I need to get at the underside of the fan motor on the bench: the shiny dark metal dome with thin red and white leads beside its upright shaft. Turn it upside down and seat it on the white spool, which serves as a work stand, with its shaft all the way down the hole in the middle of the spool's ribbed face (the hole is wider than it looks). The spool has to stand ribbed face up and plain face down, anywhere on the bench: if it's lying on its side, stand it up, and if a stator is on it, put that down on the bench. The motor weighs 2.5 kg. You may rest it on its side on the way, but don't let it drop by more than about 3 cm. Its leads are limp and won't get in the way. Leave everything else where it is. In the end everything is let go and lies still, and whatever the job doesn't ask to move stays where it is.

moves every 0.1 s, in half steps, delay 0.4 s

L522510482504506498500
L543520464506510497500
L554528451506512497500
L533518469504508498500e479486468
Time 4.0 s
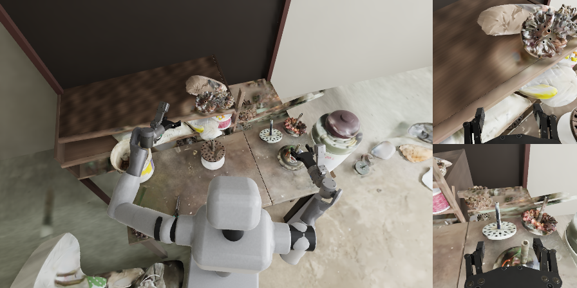C559 R601770409479527594598502521073e580796290 L442767449530554578594498466073e398761328

L533520469504508498500e477480470
L539524462506510501500
L556532451504514498500
L533520467504508498500
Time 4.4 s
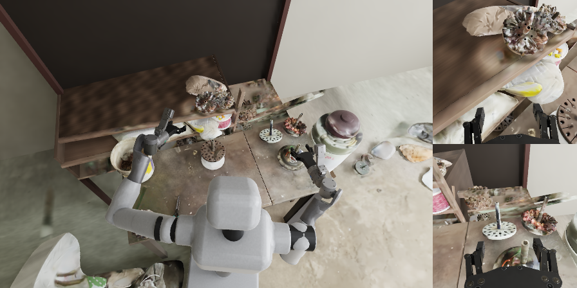C559 R601770409479527594598502521072e580796290 L451770443536550579591497460073e397763323

L533520469504508500500
L543520462506510499500
L554524453506512497500
L535518467504508498500
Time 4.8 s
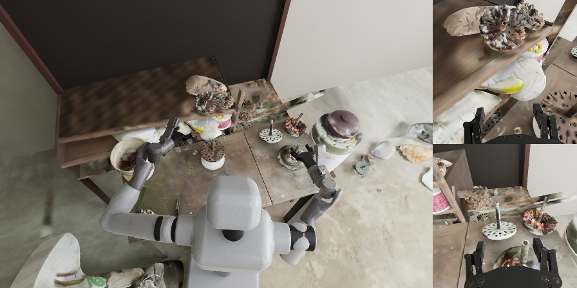C559 R601770409479527594598502521072e580796290 L459774436543546578588497453073e394761316

L535518467504508498500
L545520462506510497500
L552524455504512498500
L537520466502508498500
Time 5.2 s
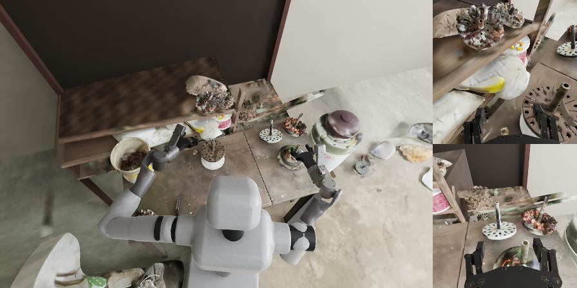C559 R601770409479527594598502521072e580796290 L467778428548542577585498447073e393762311

L532516473502506498500
L532514475502506498500
L530514475502506498500
L522512480502504498500
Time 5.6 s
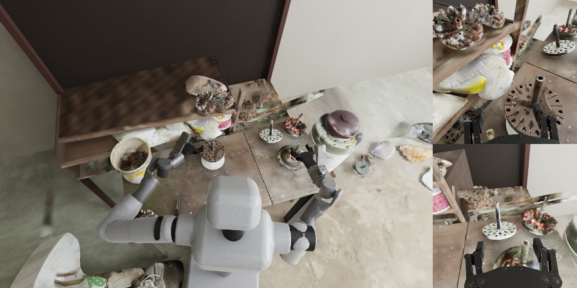C559 R601770409479527594598502521072e580796290 L475781422554539575582499442073e393762308

L519510484502504498500
L515508487
L515508487500504500500
L515506489
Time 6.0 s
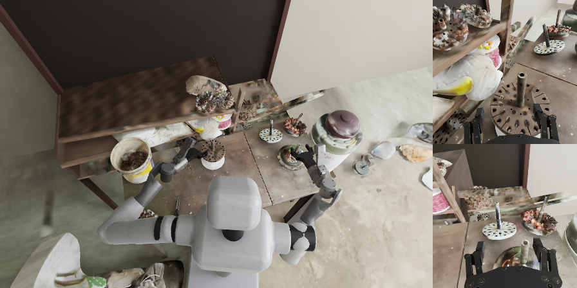C559 R601770409479527594598502521072e580796290 L481783417557536574579499439073e393763306

L513506489502502500500
L513504489
L509506491
L506502497
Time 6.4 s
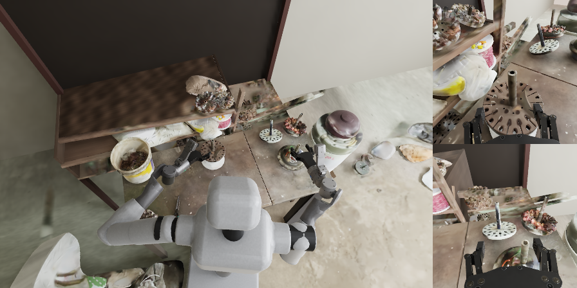C559 R601770409479527594598502521072e580796290 L484785415559535573578500437073e393764305

hold
hold
hold
hold
